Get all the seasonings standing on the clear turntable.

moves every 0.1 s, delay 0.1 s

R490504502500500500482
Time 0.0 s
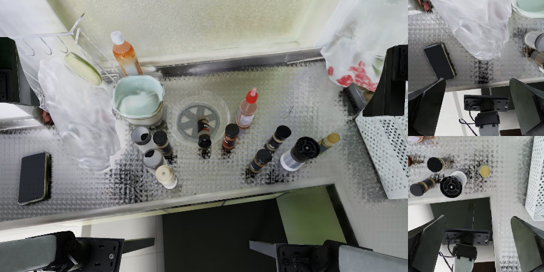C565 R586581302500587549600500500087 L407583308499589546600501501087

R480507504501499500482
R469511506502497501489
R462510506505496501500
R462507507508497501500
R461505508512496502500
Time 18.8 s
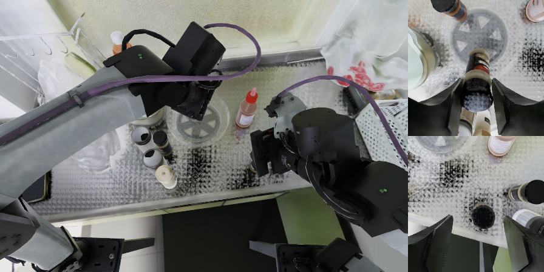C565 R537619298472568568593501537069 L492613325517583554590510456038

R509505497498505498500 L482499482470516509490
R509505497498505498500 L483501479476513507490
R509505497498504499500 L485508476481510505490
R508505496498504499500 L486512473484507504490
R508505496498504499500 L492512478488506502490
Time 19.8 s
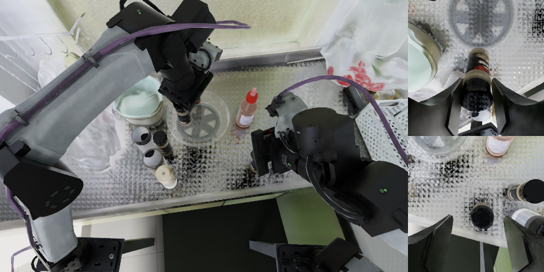C565 R538619298473568569593501536069 L486614326515595529581505442038

R508505496498503498500 L498509489493502500490
R507505496498503498500 L499507488493502499490
R506504496498503499500 L499506488493502499490
R505503496 L499506488493501499490
R504503496 L499506488494501500490
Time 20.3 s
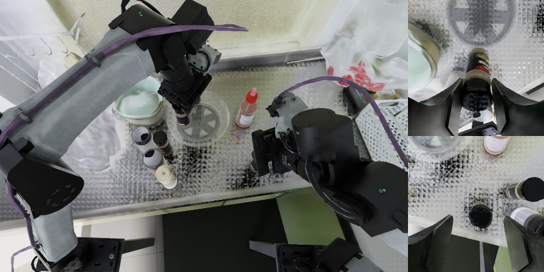C565 R538619298474568569594500535069 L486616326514595527581505441038

R504503496 L499506488494501500490
R504502497 L499506488494501500490
R504501497 L499506488494501500490
R504501497 L499506488494501500490
R503501496 L499506488494501500490
R503501496 L499505489494501500490
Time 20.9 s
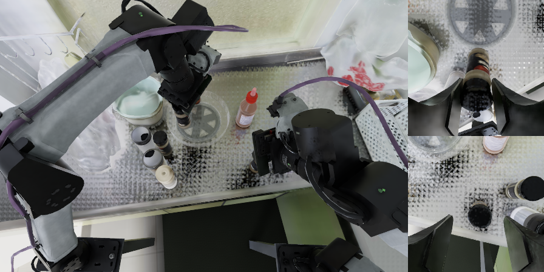C565 R539620298475568569594500534069 L485616325514595526581504441038

R503501496 L499503491495501499490
R503501496 L498502493497500500490
R503501496 L498501494
R503501496 L497500495
R503501497 L498498496
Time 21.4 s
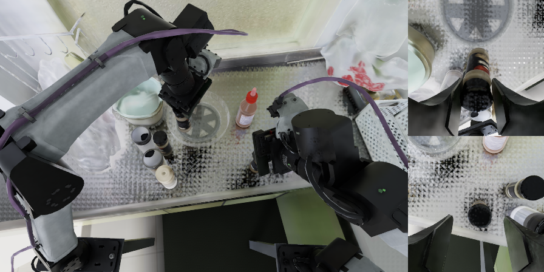C565 R539620298475568569594500534069 L486618324515596523580502440038

R502501498 L498498496
L498498496
L498498496
L498498496
L498498496
L499498497
L499498497
L499498497
L499498498
R500508502 L500509497500500502490
R499517504 L501519497502500504490
R497524507 L501526497502500503490
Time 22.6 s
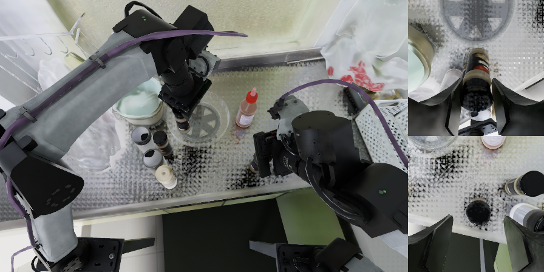C565 R540622297476570567594500533069 L485620323513597521580502440038

R493524513 L503523502505500500490
R491519516504499502500 L505513507508499498490
R490514517504499502500 L503519505506499500490
R489505515505499502460 L503519506504499501514
R490499514505498502460 L503519506503499502511
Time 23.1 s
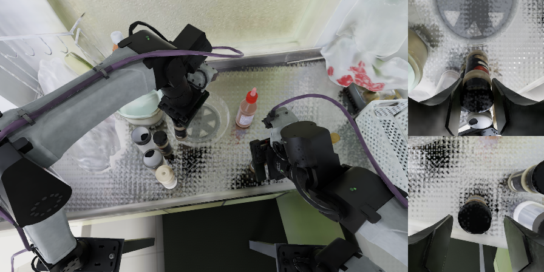C565 R541632297478572565595499532061 L484626321514597522580502440039

R492497511505498502470 L502516505502499503509
R493497509504498502487 L503507506503499501500
R493497509503498502487 L500493502504499501500
R494498508503498501487 L496483497503499501500
R493490508503498501490 L492471489504498501500
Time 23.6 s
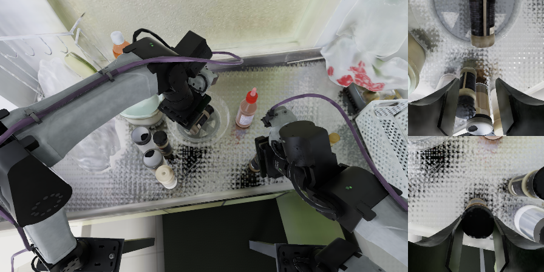C565 R540633298478571567595500532037 L484629321513597521580502440049

R493483507503498501490 L489459483505497501500
R493476508503498501490 L486448478506496500500
R493476508503498501490 L488455483506497500500
R489465514504497502490 L488465483508492499509
R487457518504497502490 L490475481510487499509
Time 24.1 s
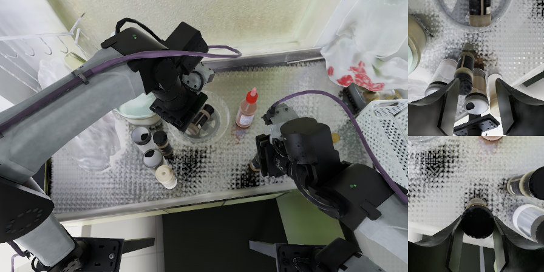C565 R540630298478572566595499532037 L481619315514596522581502441050

R485453521504496502490 L490480478511485498506
R480460529503493501490 L493482482513484497500
R477471533501489500490 L496482490516483495500
R473478537500486500490 L497485494517482495500
R476482527501487501490 L499487499515485496500
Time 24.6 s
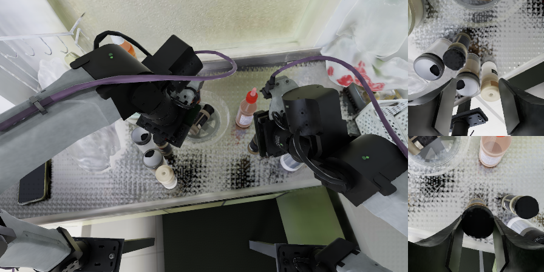C565 R536617308477570567594499533037 L478615304510595530588506453057

R473480528503485502490 L500486500515485495500
R471479532503482502490 L499486499516484494500
R467478541504480502490 L497487494517482494500
R472481532504483502490 L499485498515485495500
R471483530504482502490 L500484499515485494500
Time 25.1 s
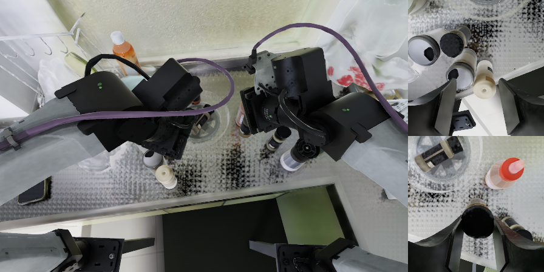C565 R530614320469571563589499545037 L477615298507591540594508466057

R470482532503480502490 L499487499516483494500
R466480541504479502490 L496488494517482494500
R472484531504482502490 L497486497515485494500
R472486528503482502490 L497485499516484494500
R471487529502480502490 L497487498516483494500
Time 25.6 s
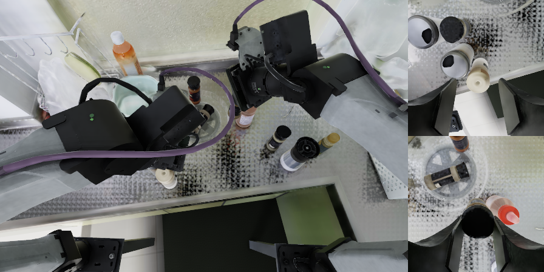C565 R522610332460571558581499558037 L477614293503587550598508480057

R466485539502479502490 L495489494517482494500
R473489529503482502490 L496489497514485495500
R473493526502484502490 L493489496515484494500
R473496524501485502490 L491491493515483495500
R470495531502485503490 L488493490515483496500
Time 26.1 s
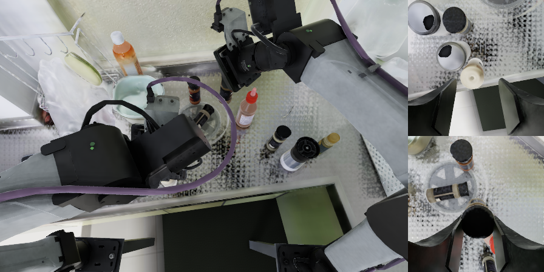C565 R515607344452571552572498570037 L477614288499581559600504495057

R474498527501486503490 L489492491514485496500
R480505517500489502490 L487498498512487497500
R485510510500491502490 L487503502510489498500
R487512505501492502490 L488504504509492499500
R487511506502493503490 L492502505509494498500
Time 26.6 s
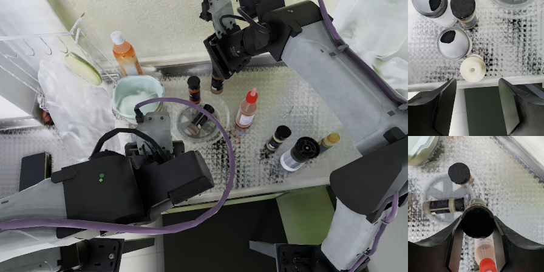C565 R510608352448571548567498575037 L476618284493577564600502507057

R486513507502493503490 L496499506509496498500
R486512509502494503490 L498498507509496497500
R485509511504494504490 L500497507509497496500
R484509512504494504490 L500498507509497496500
R484510512504494504490 L500497507509497496500
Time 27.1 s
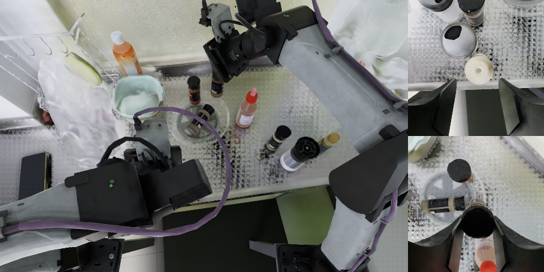C565 R510611352448572546566499575037 L474622283490576564599504510057

R485507511504494504490 L500493507509497496500
R485506510503494504490 L500491508509498496500
R485505509503494503490 L500489508508498497500
R486504509503494503490 L500489507508498497500
R486503509503494504490 L500489507508498497500
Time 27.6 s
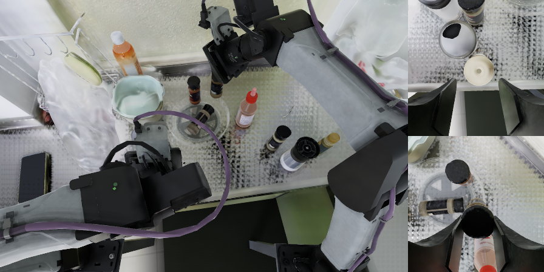C565 R510613352448572546566499575037 L474624283491576564599503511057

R486501508504494504490 L500489507508498497500
R486500508504494504490 L500489507508498497500
R486500508504494504490 L500489507508498498500
R486500508504494504490 L499489507508498498500
R486501508504494504490 L499489508508498498500
R486501508504494504490 L499489508508498498500
R488501507503494503490 L499489507508498498500
R489502506502495503490 L499489508508498498500
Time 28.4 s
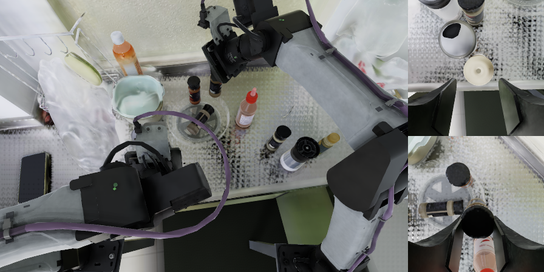C565 R509613353447571546565499576037 L474624283491576564599503511057

R489503506502495502490 L499489507508498498500
R490501506502496502490 L499489507508498498500
R490499506503496502490 L499489507508498498500
R491498506503496503490 L499489507508499498500
R490497505503496503490 L499489507508499498500
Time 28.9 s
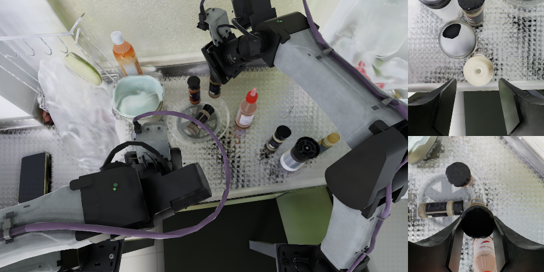C565 R509614353447571545565499576037 L474624283491576565599503511057

R490497505503496503490 L499490507507499498500
R490497505503496503490 L499492506506499498500
R490497505503496503490 L499493506505499498500
R491497506503496503490 L499493506505499499500
R491498505503497502490 L499493505505499499500
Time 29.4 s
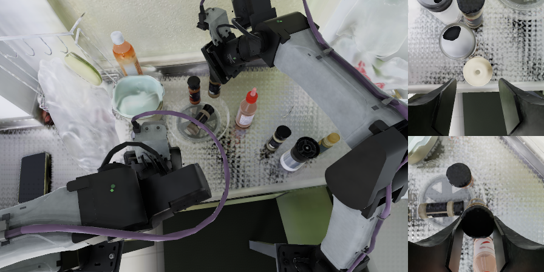C565 R508614353446571545564500577037 L474623283491574566599502511057

R493498504502498502490 L499493505505499499500
R494498504502498501490 L498493505505499499500
R495498503 L499493505505499499500
R495498503 L499493505505499499500
R495497503 L498493505505499499500
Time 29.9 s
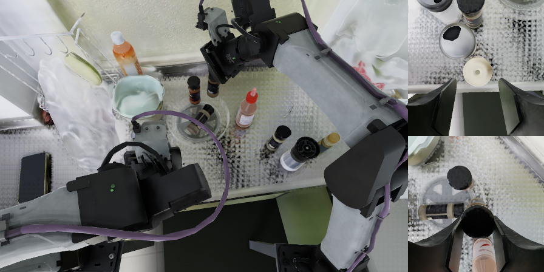C565 R508614354445570545563499578037 L474623283491574566599502511057

R495497503 L498493505505499499500
R490496494501501501490 L499493505505499499500
R485495484501503501490 L499493505505499499500
R481493473500509500490 L498493505505499499500
R477486462500515499490 L499493505505499499500
R479472468504515501490 L498493505505499499500
R476471474504515501490 L498493505505499499500
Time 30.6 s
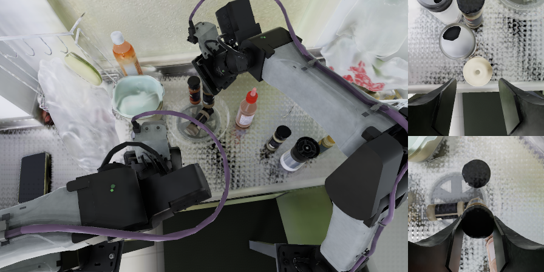C565 R502619346449574545567501575037 L474623283491574566599502511057

R474475483504516501490 L498493505505499499500
R473480487503516501490 L498493505505499499500
R465482490504512502490 L499493505505499499500
R461486495503509502490 L499494505505499499500
R462495498501507500490 L500497503503499499500
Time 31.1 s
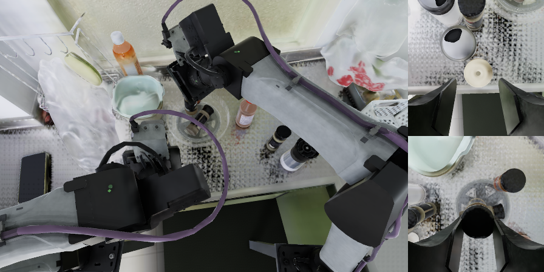C565 R488613337453571552574500568037 L474622284491573568599501512057

R471513499499507498490 L500498502
R480526498498506497490 L500498502
R491528498499506497490 L500498502
R495525501500505498490 L500498502
R495524502501505499490 L500498502
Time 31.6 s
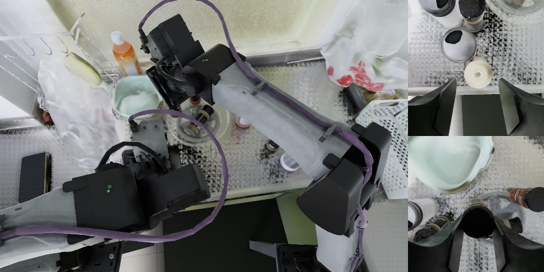C565 R478618337454572552575500566037 L474622284491573568599501512057

R493523503502504500490 L500498502
R492522503502504501490
R491522502502503500490
R491516502502503500514
R492510502502503500512
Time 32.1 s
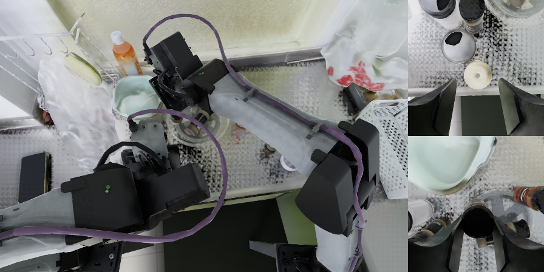C565 R478626337456573552576500565037 L474621284491572569599500512057

R494504501502503500509
R497504500501503499500
R502497495500503499500
R505488490500503498500
R512475485498506499500
R520463479495509500500
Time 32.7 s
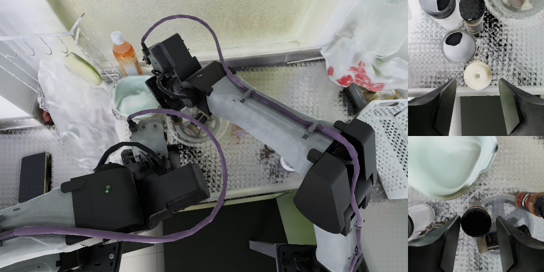C565 R477626338454571553576500565048 L474621285491572569599500513057

R524462480491514501500
R524464484489518503500
R524474489487521503500
R525488489483523502500
R528494492482524502500
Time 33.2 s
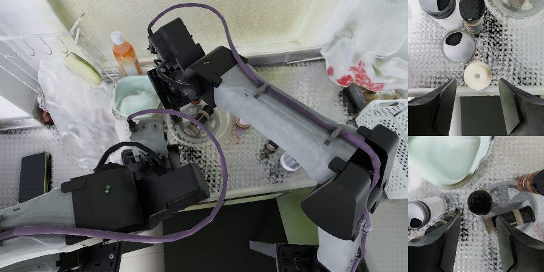C565 R480617333458575551583510554048 L474621285491572569599500513057

R527499494481525502500
R525508493479524501500
R522514491478523501500
R521519490477523500500
R521520489476523500500
